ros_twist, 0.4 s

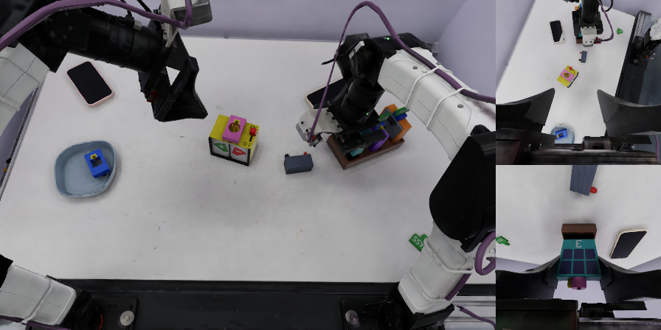R 377 -249 101, 0 -1 -100, 92 40 -1, 72. L 326 78 306, 21 -79 -58, -96 -29 5, 95. Camera -2 8 698, 44 -3 -90, 0 -100 3

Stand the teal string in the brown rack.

right_twist: {linear: {x: -0.008, y: -0.001, z: -0.035}, angular: {x: -0.03, y: 0.00, z: 0.01}}
right_gripper: {position: 0.031}
left_twist: {linear: {x: 0.000, y: 0.000, z: 0.000}, angular: {x: 0.00, y: 0.00, z: 0.00}}
left_gripper: {position: 0.095}
